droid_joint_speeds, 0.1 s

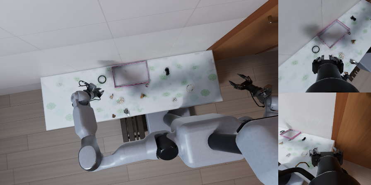R joints -120 58 82 114 31 -20 -51, 288 -438 231, 71 33 -62, 40 -92 -3, 88. L joints 121 -3 -65 -79 -38 19 54, 368 564 164, 23 -24 -94, -69 -73 1, 25. Camera 212 297 1284, 8 -2 -100, -17 -99 0

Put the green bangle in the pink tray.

[0.00, 0.00, 0.00, 0.00, 0.00, 0.00, 0.00, 0.00, 0.20, 0.41, 0.18, 0.17, -0.25, -0.12, -0.17, 0.72]
